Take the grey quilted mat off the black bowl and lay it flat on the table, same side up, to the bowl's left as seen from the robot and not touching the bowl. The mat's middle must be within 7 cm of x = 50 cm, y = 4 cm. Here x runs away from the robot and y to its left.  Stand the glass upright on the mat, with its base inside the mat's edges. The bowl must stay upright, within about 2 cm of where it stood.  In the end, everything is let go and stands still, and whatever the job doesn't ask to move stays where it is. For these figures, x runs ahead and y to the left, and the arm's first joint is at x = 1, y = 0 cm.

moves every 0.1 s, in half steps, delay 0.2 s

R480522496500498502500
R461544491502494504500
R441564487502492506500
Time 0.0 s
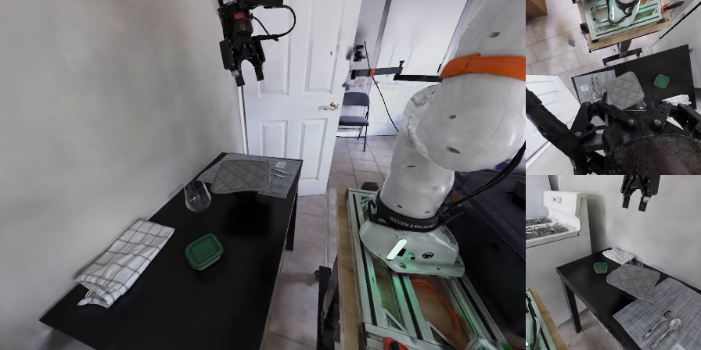C534 R498522391520598492446504416087e586450334

R447558486502494506500
R441560485500494506500
R437560485499494508500
R431564483501494510500
R445552484499494508500
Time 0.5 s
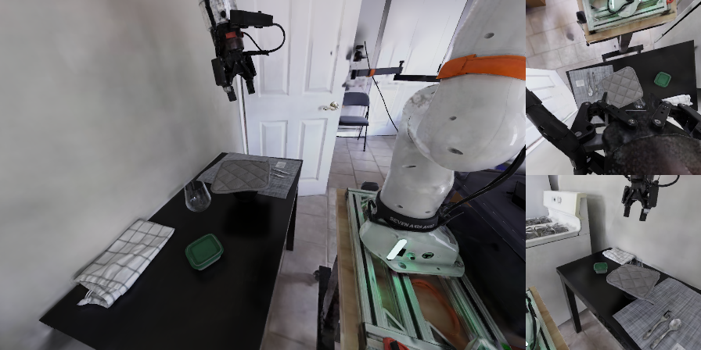C534 R490532390518598495450505414087e582451335

R443554484499494508500
R439558483499494510500
R431564483501494510500
R445552484499494508500
R443556484499494508500
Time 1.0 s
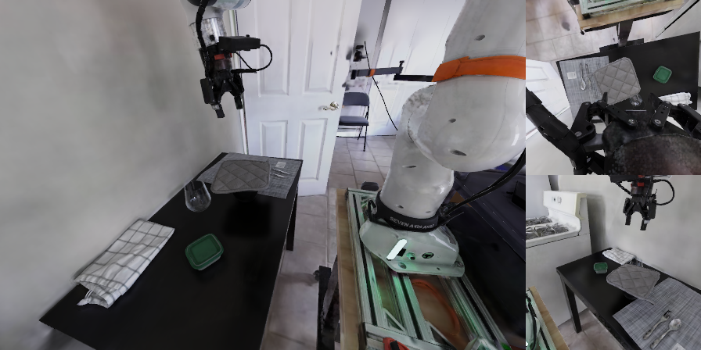C534 R480543388514599496454504411087e575452337

R437558485499494510500
R431566483499494510500
R445554486499494508500
R443556484499494508500
R437558485499494508500
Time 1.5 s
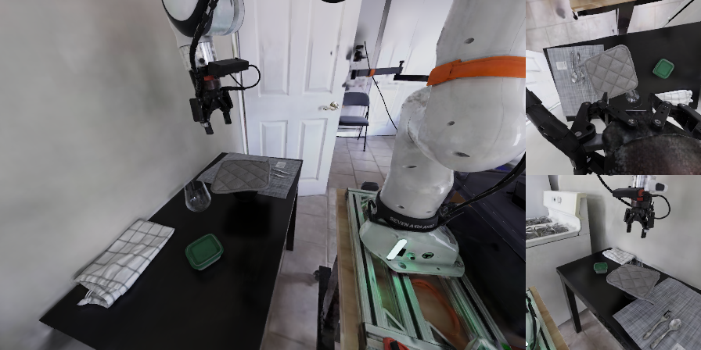C534 R470554386511599498458503410087e568453339

R429562483499492510500
R441550485499494508500
R437554485499494508500
R431556487499492508500
R423560486499492510500
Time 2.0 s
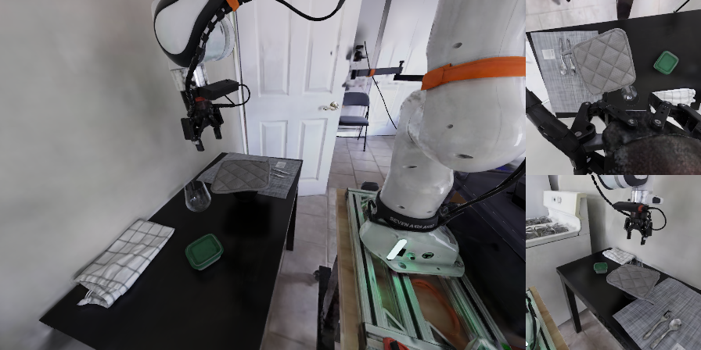C534 R461565383507600500461502408087e560456341

R435548489499494508500
R434554491497494508500
R433558491499492508500
R429564491499492510500
R438554491499492508500
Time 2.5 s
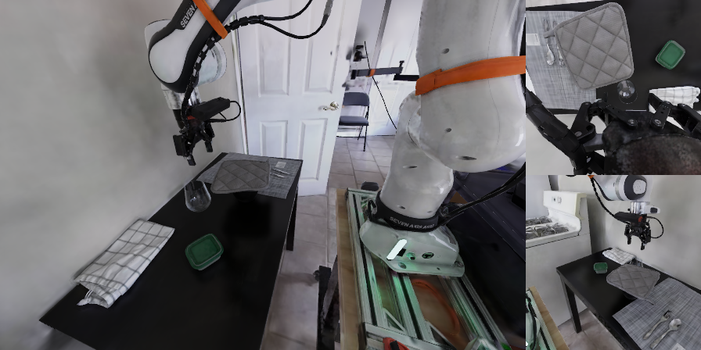C534 R452576381504600501465502406087e552460343

R450552492498494506500
R460546497
R466540499
R468534498
R470530498
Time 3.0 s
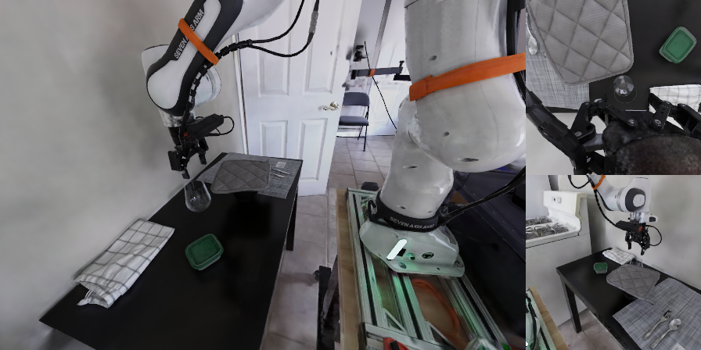C534 R445587379501600501467502405087e544464345

R472524496
R474520496
R476516496
R476516496
R476516496
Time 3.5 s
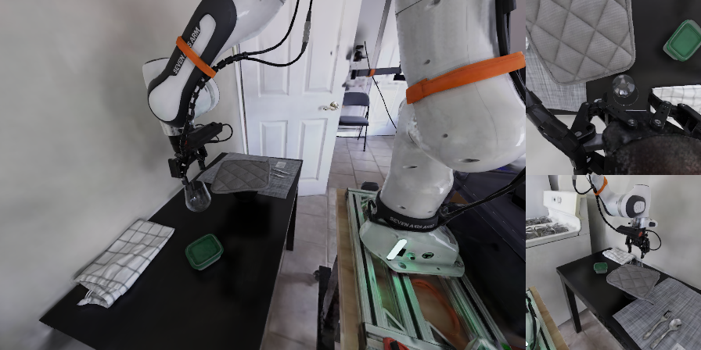C534 R443592379501600501468501405087e541467346

R478512496
R480506496
R480502496
R482498497
R482498497
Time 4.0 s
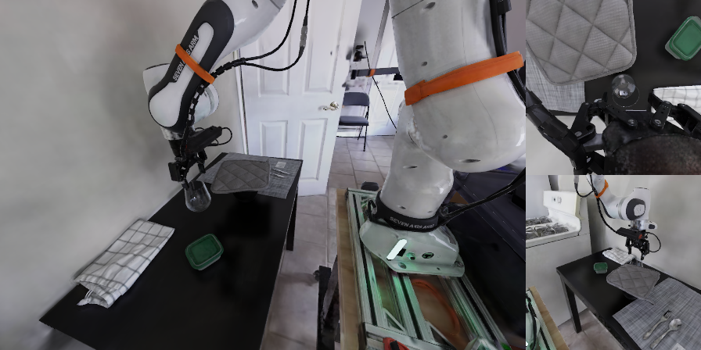C534 R443595379501600501468501405087e539468346

R482498497
R486498497
R490500499
R494502500
R498502502
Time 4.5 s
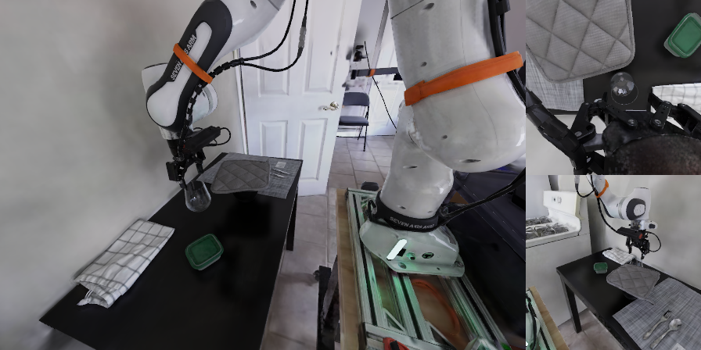C534 R441595379500600500468500405087e539469346

hold
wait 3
R504514506
R503528510
R503550510
R505568510
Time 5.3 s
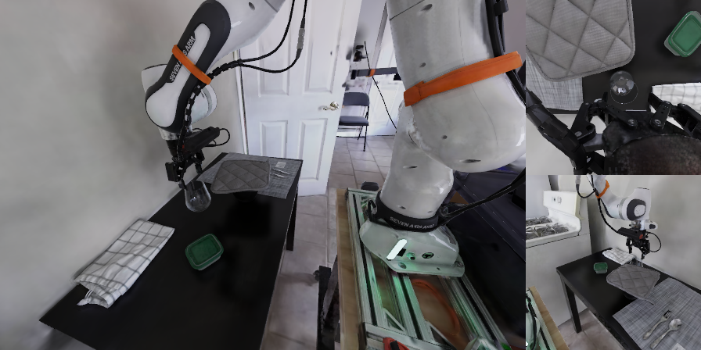C534 R440595379500600500469500405087e538470347

R505564508
R506550506
R504528504500500500460
R502510504500500500460
R502498504500500500460
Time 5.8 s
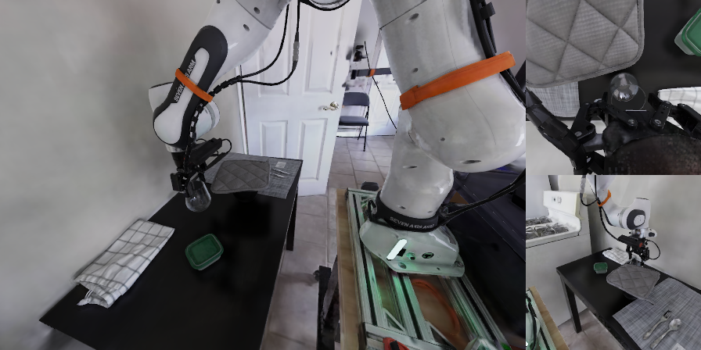C534 R440606380500600500469500405086e534473348

R502496504500500500460
R502496504500500500460
R502496504500502500460
R502496504
R502496504
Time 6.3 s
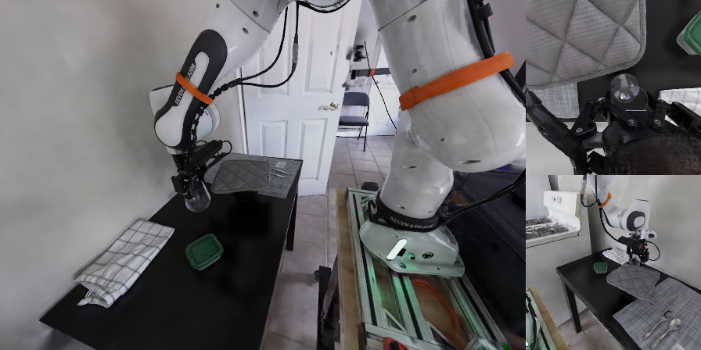C534 R440607380500600500469500405076e533474348

R502496502
R502496502
R500474500
R500452500
R497418484
R499390466
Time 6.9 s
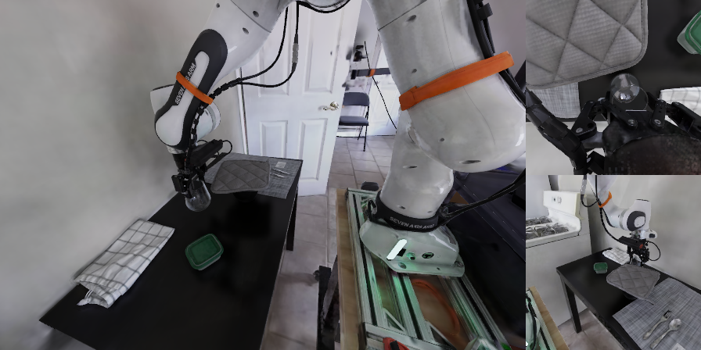C534 R440606380499600500468500405076e534473348

R505406464
R509434467
R514468475
R517492483500502494490
R519502487500504494490
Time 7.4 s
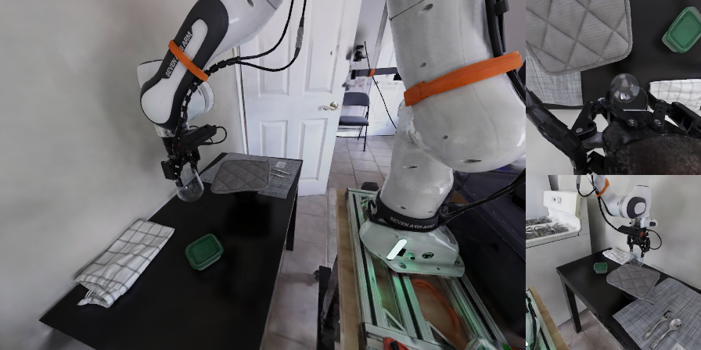C534 R437592378497600500469500405076e538469346

R517502489500504494490
R515500491
R511496493
R506494496
R506494500
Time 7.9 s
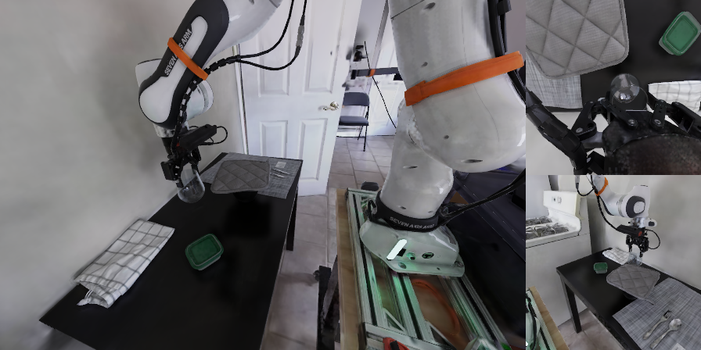C534 R439592377500600500468500405076e539469345

R504494502
R504496504
R504498504
R502500504
hold
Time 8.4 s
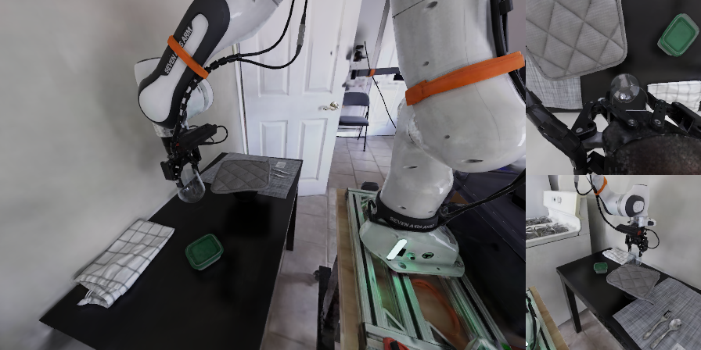C534 R439592376500600500468500405076e539468345

hold
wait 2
R496498472
R494496441
R495494413
R496494425
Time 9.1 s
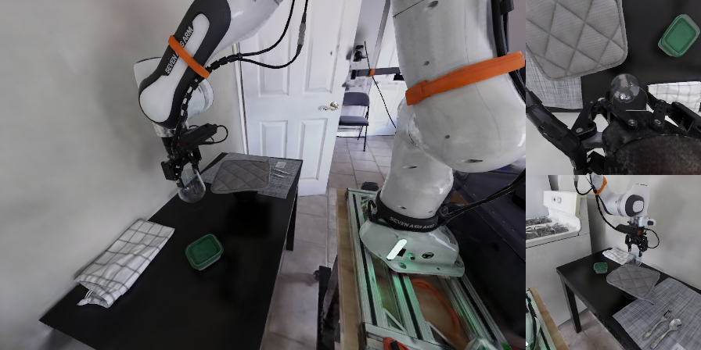C534 R439592375500600500468501405077e539468345

R504494422
R512494423
R516494425
R536494427
R553494432
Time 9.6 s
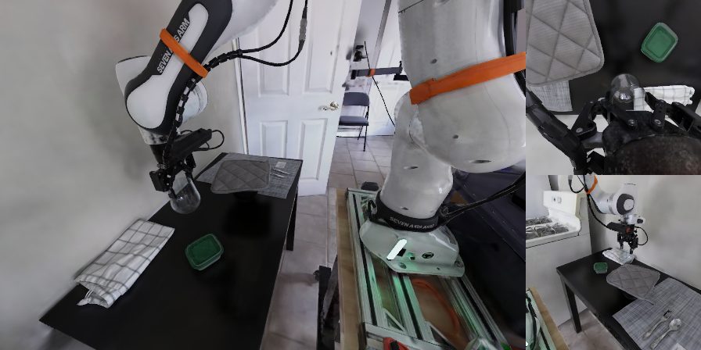C534 R439591360501600500468501405077e541466340

R559496442
R570496453
R577496460500500506490
R585496462500500506490
R564496471499500508490
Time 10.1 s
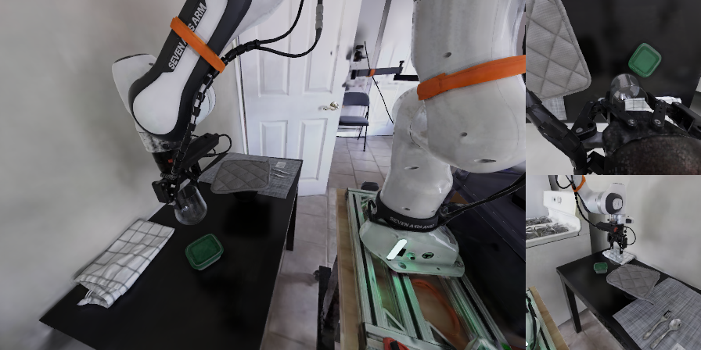C534 R449591349503600500468501405077e547461337

R567494469499500508490
R569494467499500508490
R579496462499500508490
R559496468499500508490
R563494467499500508490
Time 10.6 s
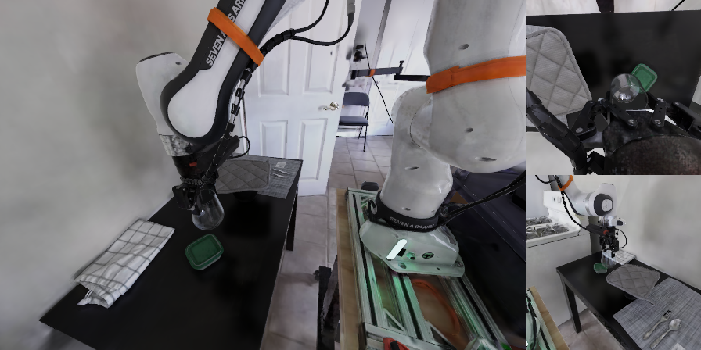C534 R463591344503600500468501405077e557456334

R565494465499500508490
R575494462499502508490
R557494468499502508490
R559492466499502508490
R563492465497500508490
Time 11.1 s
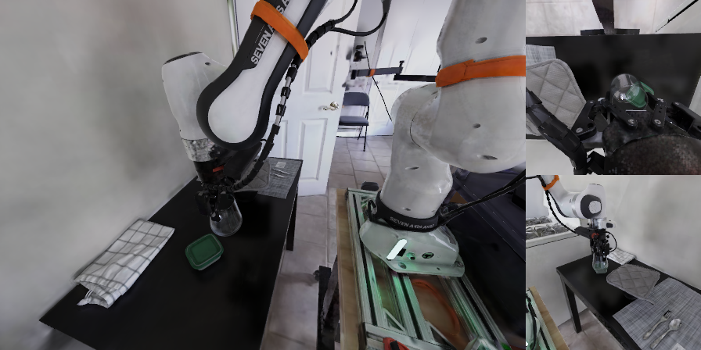C534 R477592338504600501469502405077e568453332

R573494461497500508490
R553494468497502508490
R551506466497502510490
R547520465495502510490
R532550470495502508490
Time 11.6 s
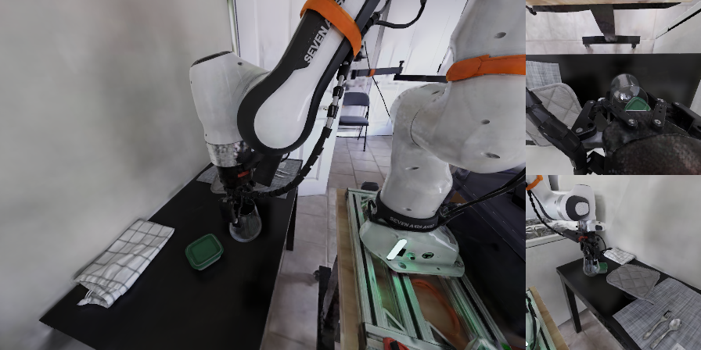C534 R491592334504600502470503405077e578451330

R516574477495504508490
R499568484496504506490
R487560489496504506490
R481546492
R476534496
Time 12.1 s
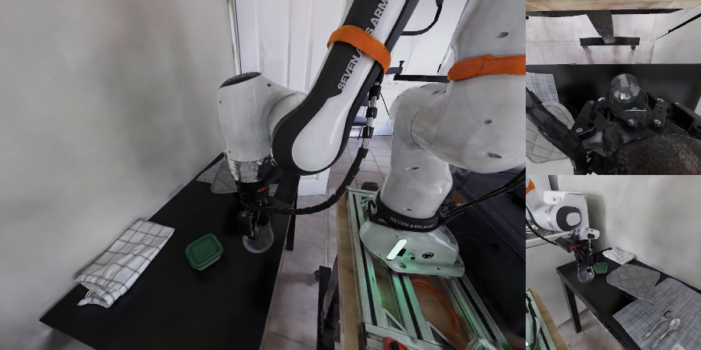C534 R499601330502600502469502405077e578451329

R476522498
R476514500
R476508500500500504514
R476506500500500504511
R476504500500500504511
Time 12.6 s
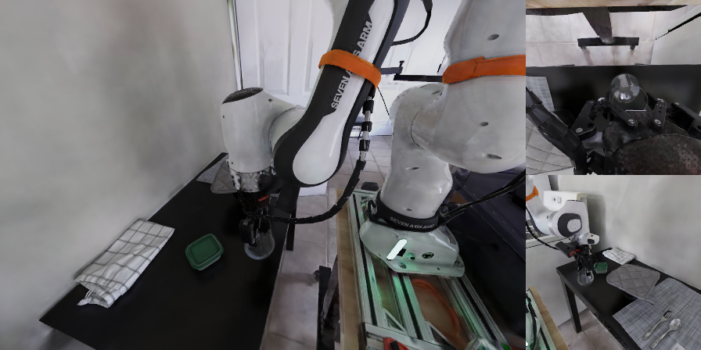C534 R499605329502600501468501405077e572452330

R480506500498500504505
R486508501
R494508500
R498506498
hold
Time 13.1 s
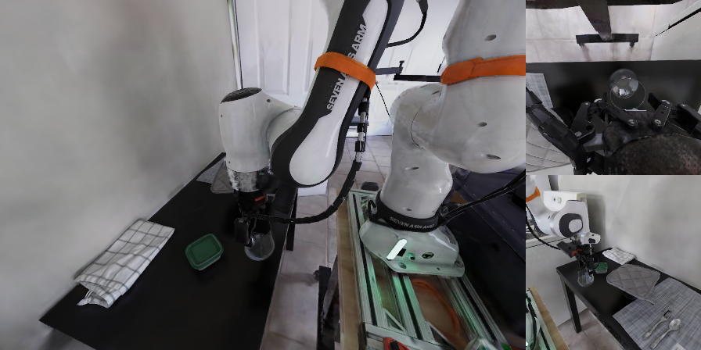C534 R496605330500600501468500405088e571452330

hold
hold
R502496500
R502472500
R502446500
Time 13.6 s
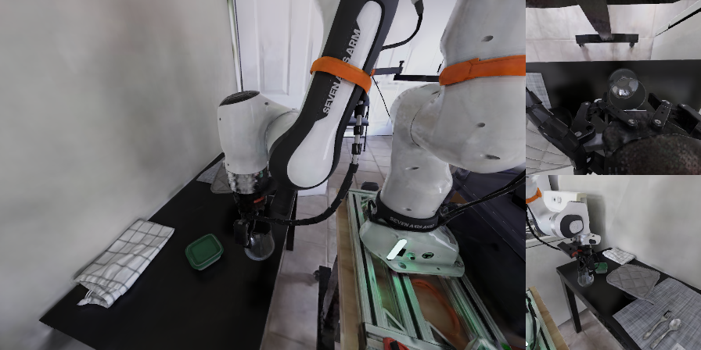C534 R496606329500600500468500405088e570452330

R504400500
R508360501
R521332510
R535322519
R539368515
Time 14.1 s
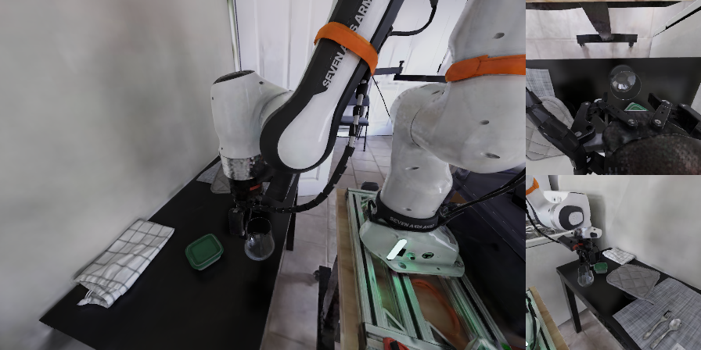C534 R494596330500600500468500405088e579451329

R537418511
R532464502
R528492498
R524502498498502494500
R522502498498502494500
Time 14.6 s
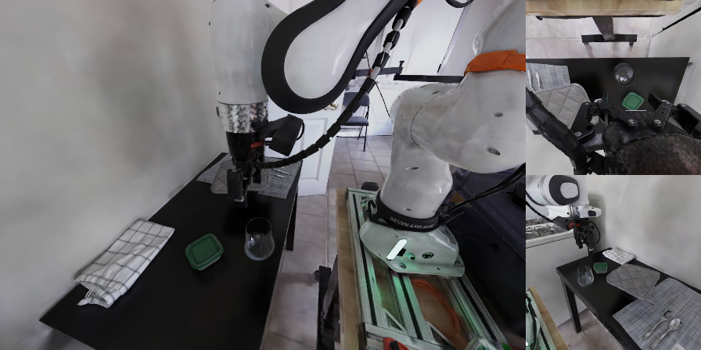C534 R495576333497600501469500405088e600451327

R516500497
R510496497
R506496496
R502494496
R502496496
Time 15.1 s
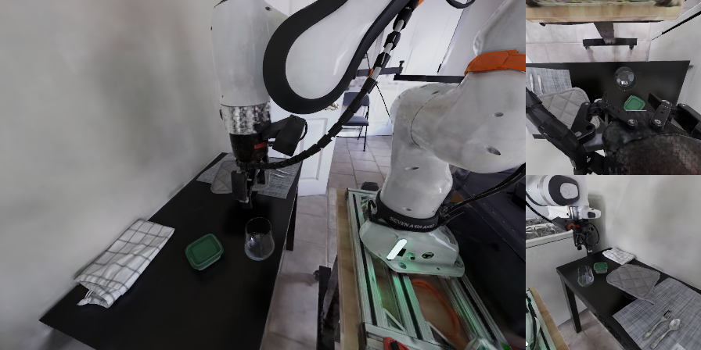C534 R498577333501600501468501405088e601451327

hold
hold
hold
hold
hold
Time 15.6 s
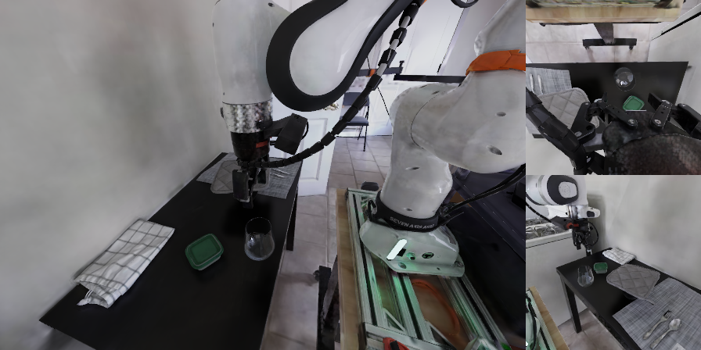C534 R499576333500600500469500405088e602452327

R498502502498504500500e494498502
R495502508496514496500e484498501
R493502517493528491500e468494504
R488502529487546483500e445492506
R479502542484564477500e419490510
R470504556478580468500e390490516
R461508565475594462500e368492526
R454510573471604454500e348498541
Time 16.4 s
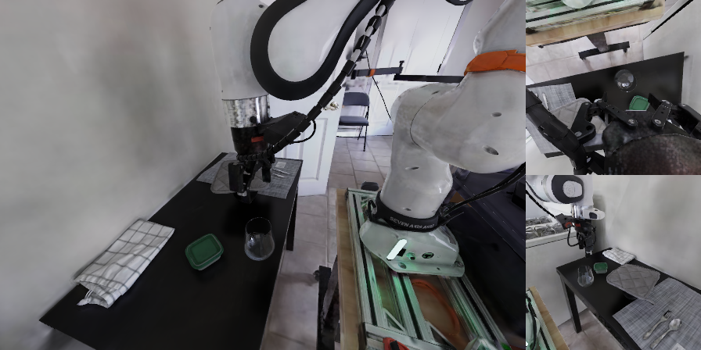C534 R500575336506600492447497415088e599451328

R450512582468614447500e335506556
R443512590464620443500e330518573
R440512602461624437500e329532589
R437510614457626433500e331546605
R436510627453624428500e340562620
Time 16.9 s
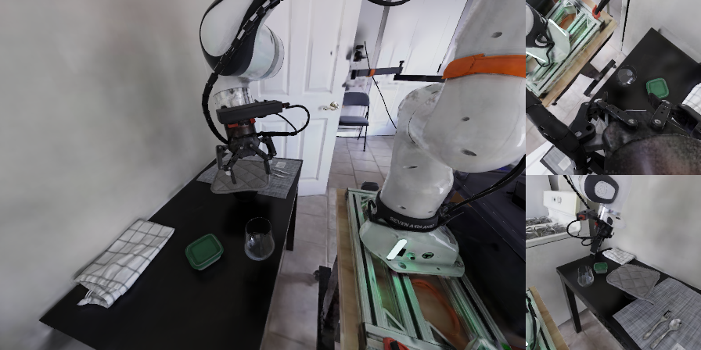C534 R496574348517592463405505469088e580451335

R437510642449620428500e353578637
R442510654443616427500e370594650
R451512667439608427500e389608660
R462512676437600429500e411620664
R478514681435590433500e433630665
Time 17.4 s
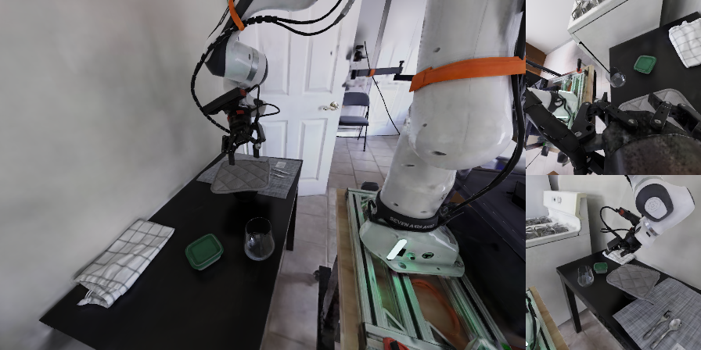C534 R488572370505568427419545537088e559460353

R492516680435578437500e456638659
R508518677436568443500e474642652
R523522668438556449500e491644642
R536524655439546453500e504642629
R545524640443538460500e515638614
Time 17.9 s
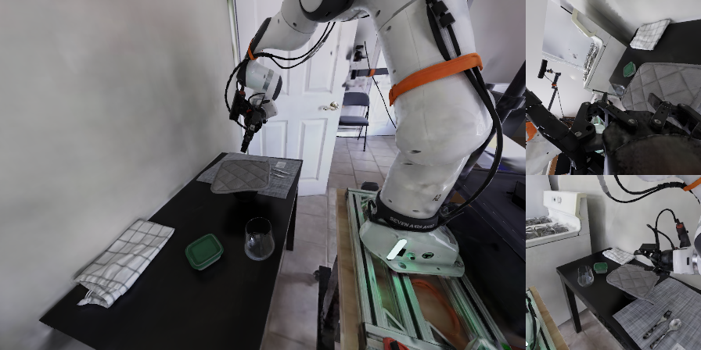C534 R488570400477537410469585543088e551477378

R551526622449530464500e523630598
R550528604456522471500e526620582
R546526584464514475500e525606568
R537526565471508482500e520590552
R525524544481504487500e513570537
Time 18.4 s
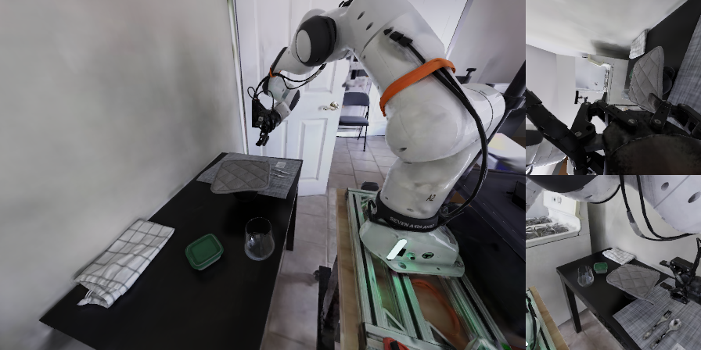C534 R497570422459513410496598517088e555495395

R514522529489500489500e508552525
R505520516493498491500
R501518512494498494500
R501518510496498496500
R501520510
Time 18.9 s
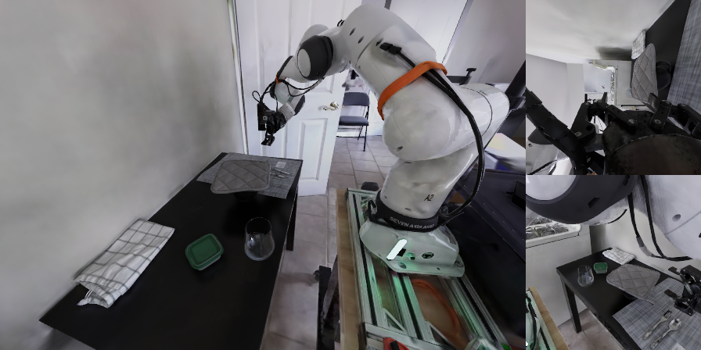C534 R501571428456507410501600508088e557503400

R503518508
R504514506
R504506506
R502500504
R500494502
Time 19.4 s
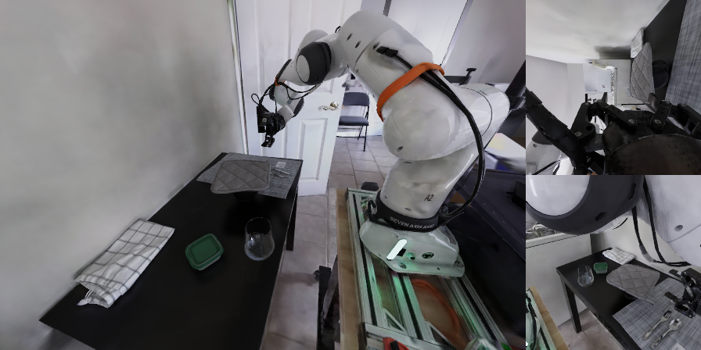C534 R501574429458507410503600506088e557506401

R498494500
R498494498
R498496496
R498498496
hold
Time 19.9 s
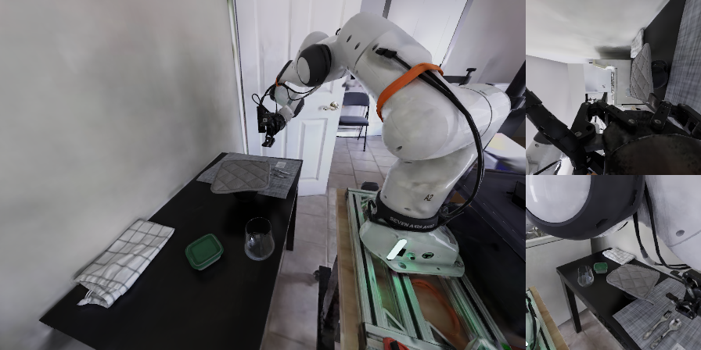C534 R501574430457506410503600506088e557507402

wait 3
R497524490
R493550481
R490576473
R486598469
R483604465
R483600461
R479576454506498500500
R478552450506498500500
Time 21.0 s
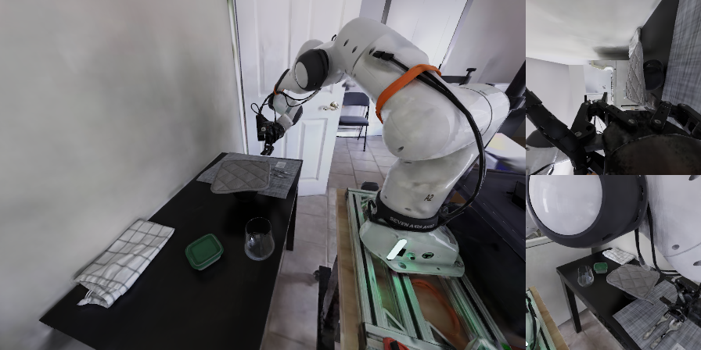C534 R499584425457504410504600503088e555510402

R474532446508500501500
R474522442508500501500
R478514448508502501500
R481510454508502503500
R490506471508502503460
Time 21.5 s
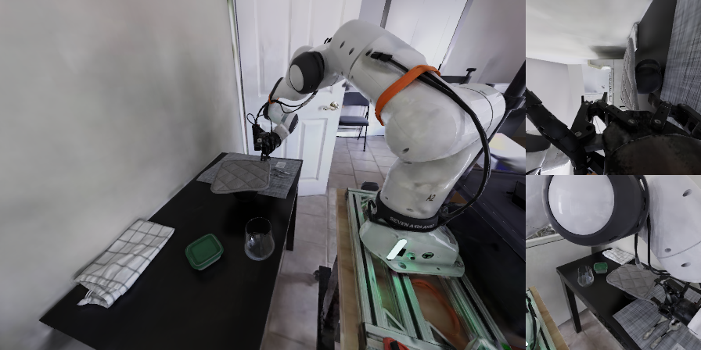C534 R495591416458504409504600502088e551511400

R495506484508504503460
R501508492508504503460
R500510496508504503460
R500510496508504503460
R500510498508502503460
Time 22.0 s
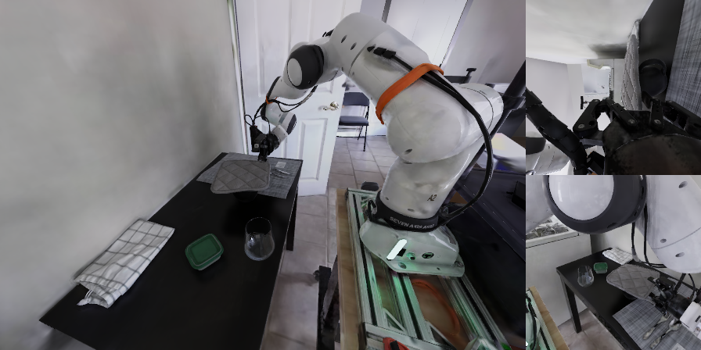C534 R493591412458504409504600503058e549507398

R500508496506502500460
R500504496504500500467
R500502496504500500478
R500502498502498500488
R502500498500498500490
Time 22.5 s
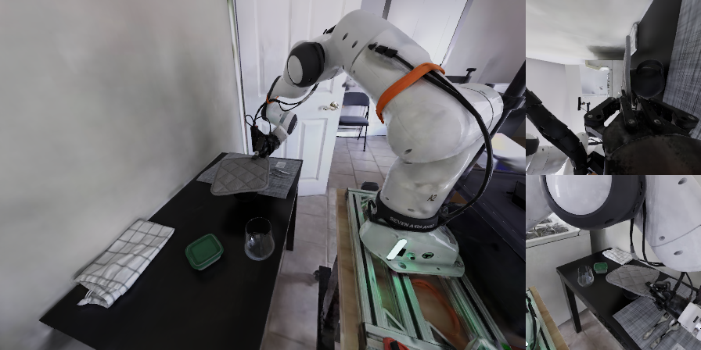C534 R493592412457506410503600505011e549506397

R504500500500498498491
R504502502500498498492
R504502502
R504500500
hold
hold
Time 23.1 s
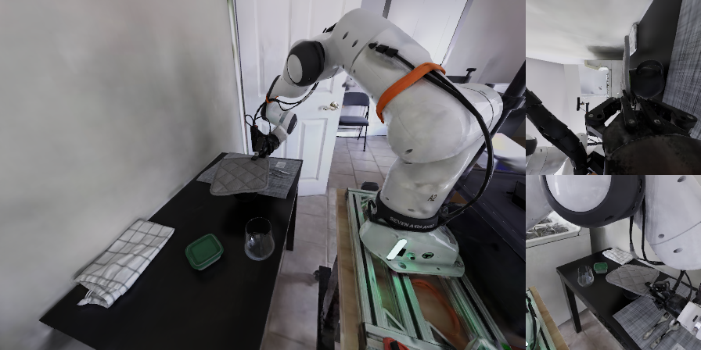C534 R493592412457507410503600506009e549505397

R502470500500494500492
R502440500500490500492
R492396499498476500492
R480360500498462498492
R480388502500466498492
R486432503500476498492
R496474502498488498492
R506496502494494498492
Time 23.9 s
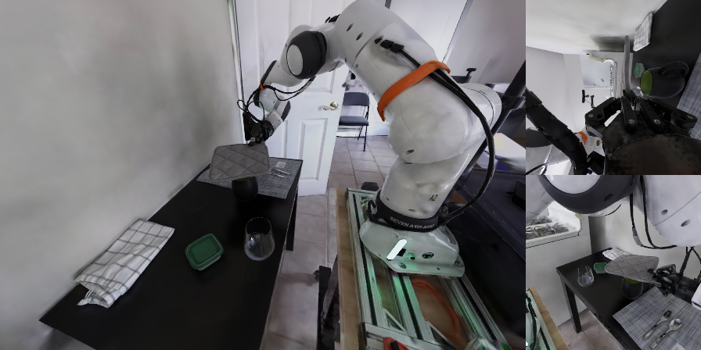C534 R490575412469508405501600508009e548501395

R510502503492496497492
R508502505492498497492
R506502504494498500492
R502500506
R500498506
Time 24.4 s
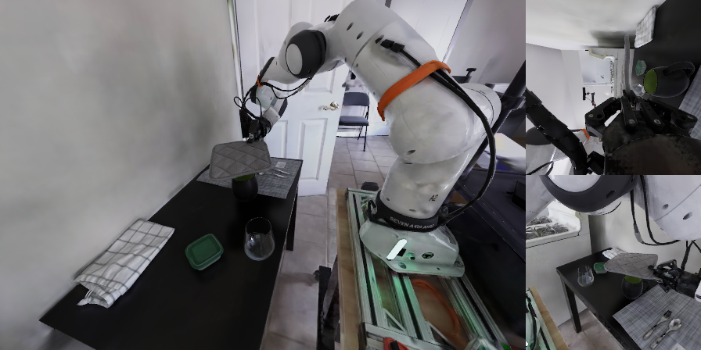C534 R490573411473508404502600508009e548501394

R498498504
R496498502
hold
hold
hold
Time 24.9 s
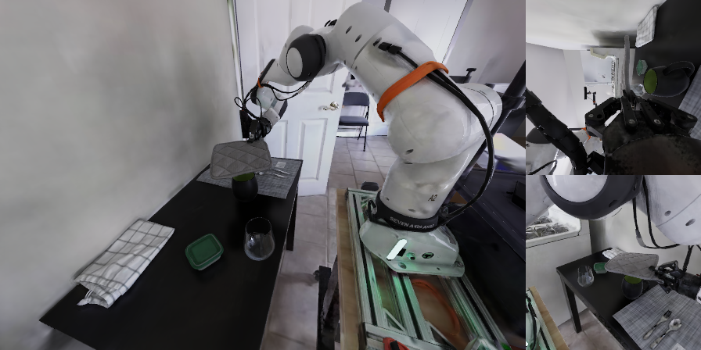C534 R490573412473507404502600506009e548503395

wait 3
R475500480504496500492
R451500464510492503492
R428500448514488503492
R435502457514492503492
R431500457518492503492
R429498458520492504492
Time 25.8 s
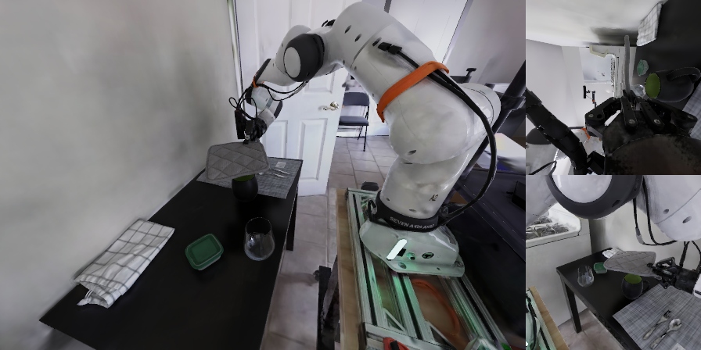C534 R485573408478508403500600508009e546503394

R423496456522492504492
R440496467518496503492
R437496463518494503492
R433498463518494503492
R423500456520492504492
